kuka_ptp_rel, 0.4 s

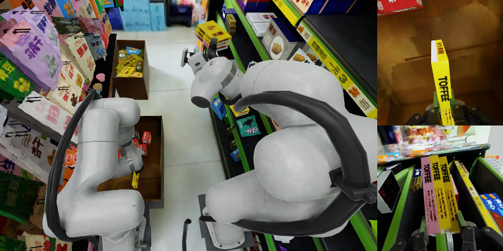R joints 13 -18 -7 -143 -140 137 57, 611 -230 908, 94 -34 0, 0 0 100, 48. L joints -1 70 -2 -128 -21 189 26, 323 235 166, -17 3 -98, -12 -99 -1, 18. Camera -103 11 1383, 53 -13 -84, -14 -99 6

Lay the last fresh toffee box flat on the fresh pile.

R: GRIP(10.2)
L: PTP_REL {A1 -9.33, A2 -14.20, A3 1.99, A4 -5.64, A5 -4.55, A6 -9.32, A7 -3.69}
L: GRIP(0.4)
